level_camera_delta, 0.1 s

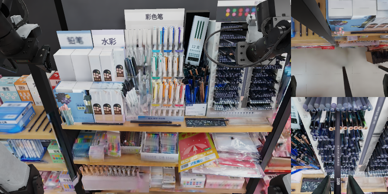R 305 278 608, 5 59 81, 100 0 -6, 20. L -338 256 539, 1 90 44, 100 1 -5, 98. Camera 570, -2 56 83, 100 3 0

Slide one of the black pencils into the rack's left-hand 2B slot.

R499499500507499500501 L500500500
